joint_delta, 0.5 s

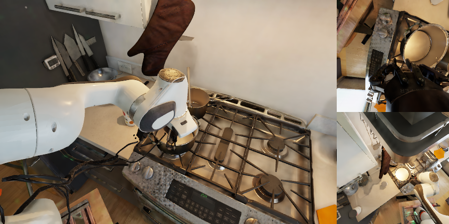R joints -1 -18 10 -134 7 123 53, 476 97 189, 8 7 -99, 73 67 11, 40. Camera 214 -251 788, 40 59 -70, 82 -57 -1

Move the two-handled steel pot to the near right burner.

R507517521485510545549500
